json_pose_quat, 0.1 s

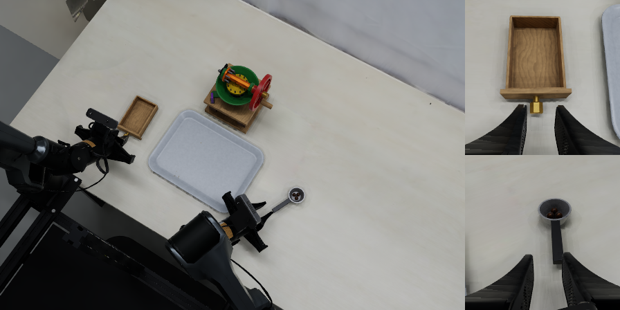R 236 -198 40, 80 -34 -50, -40 -91 -3, 23. L 194 218 61, 62 3 -78, 5 -100 0, 24. Camera -31 -272 1307, 26 17 -95, 54 -84 0
{"right": {"position": [0.236, -0.198, 0.040], "rotation": [0.090, 0.845, -0.187, 0.492], "gripper": 0.023}, "left": {"position": [0.194, 0.218, 0.061], "rotation": [0.007, -0.944, -0.023, -0.328], "gripper": 0.024}}

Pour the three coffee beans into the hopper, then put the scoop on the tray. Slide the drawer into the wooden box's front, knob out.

{"right": {"position": [0.234, -0.206, 0.037], "rotation": [0.105, 0.845, -0.186, 0.489], "gripper": 0.024}, "left": {"position": [0.188, 0.218, 0.056], "rotation": [0.012, -0.949, -0.029, -0.314], "gripper": 0.025}}
